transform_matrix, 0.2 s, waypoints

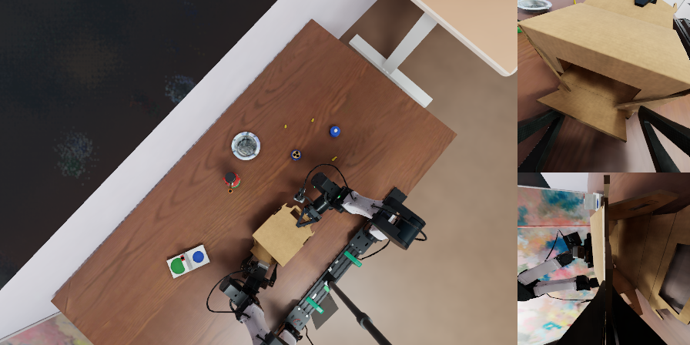R 234 -81 95, 12 95 -28, -2 -28 -96, 3. L 237 114 38, 16 -82 -55, -95 -27 12, 94. Camera 358 -5 1345, 10 -9 -99, -75 -66 -1
right matrix: 0.993 -0.024 0.117 0.234 -0.119 -0.280 0.953 -0.081 0.010 -0.960 -0.281 0.095; gripper: 0.003
left matrix: 0.248 -0.955 0.164 0.237 -0.509 -0.273 -0.816 0.114 0.824 0.119 -0.554 0.038; gripper: 0.094

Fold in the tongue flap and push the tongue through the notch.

right matrix: 0.994 -0.025 0.104 0.231 -0.107 -0.280 0.954 -0.079 0.005 -0.960 -0.281 0.094; gripper: 0.000
left matrix: 0.259 -0.951 0.168 0.237 -0.503 -0.281 -0.818 0.116 0.825 0.127 -0.551 0.039
